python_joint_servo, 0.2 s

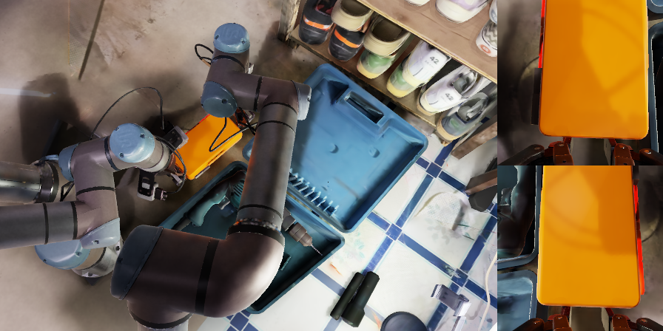R joints 123 -49 66 -96 -91 39, 517 231 96, -13 -13 -98, 7 99 -14, 37. L joints 57 -119 150 -128 -86 152, 300 248 88, 13 0 -99, -7 -100 0, 37. Camera 232 -101 1129, 20 20 -96, 70 -71 0
right.servo_j([2.151, -0.850, 1.154, -1.683, -1.596, 0.674])
right.gripper.move(0.037)
left.servo_j([0.998, -2.076, 2.625, -2.241, -1.499, 2.654])
left.gripper.move(0.037)

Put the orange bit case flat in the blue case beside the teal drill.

right.servo_j([2.063, -1.114, 1.438, -1.694, -1.552, 0.875])
left.servo_j([0.860, -2.315, 2.549, -1.948, -1.522, 2.809])
